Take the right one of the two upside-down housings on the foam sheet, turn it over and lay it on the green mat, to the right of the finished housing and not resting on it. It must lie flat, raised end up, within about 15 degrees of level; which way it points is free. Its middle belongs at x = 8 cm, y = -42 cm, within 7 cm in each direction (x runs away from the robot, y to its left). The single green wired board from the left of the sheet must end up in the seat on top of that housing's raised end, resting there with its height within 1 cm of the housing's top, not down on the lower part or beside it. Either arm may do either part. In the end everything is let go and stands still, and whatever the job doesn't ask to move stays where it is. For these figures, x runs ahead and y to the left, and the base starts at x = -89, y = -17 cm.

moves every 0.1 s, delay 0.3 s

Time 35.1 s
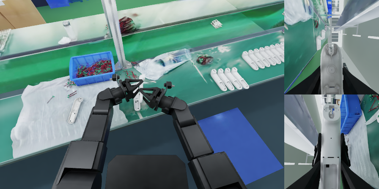C560 R497619324412501547501600500034e565609229 L501619336588500548500400500034e447608237

B519505491
B519505491
B519505491
B515504494
B510503497
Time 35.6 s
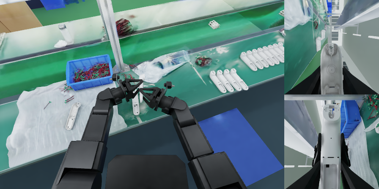C560 R497620321412501548501600500034e565610225 L501621332588500547500400500034e446609233

B506501498
hold
hold
hold
hold
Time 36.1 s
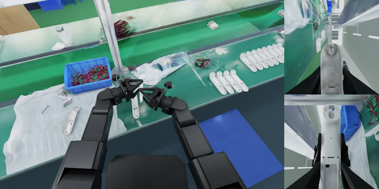C560 R497620323412501547501600500034e565610227 L500621335588500548500400500034e446609235

L500501499500500499514
L500501499500500499513
L501501500499500499510
L501502499
hold
